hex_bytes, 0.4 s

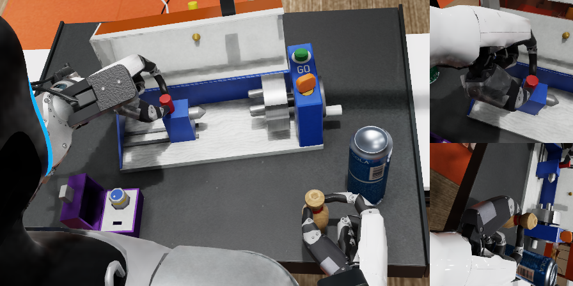R 23 654 351, -63 10 77, 77 0 64, 17, tips 11 87 182, 0 120 181, -11 83 117, -28 85 117, -46 87 119. L -177 647 539, 58 81 8, 2 9 -100, 17, tips 6 -85 182, -4 -120 178, -16 -83 118, -33 -83 117, -51 -87 118. Camera 740, -13 81 57, 99 16 0

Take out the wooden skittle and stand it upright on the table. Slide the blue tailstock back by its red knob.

806807812800800800FFF800800800800800800800800800800800800800800800800800800800800800FFF800800800800800800800800800800800800800800800
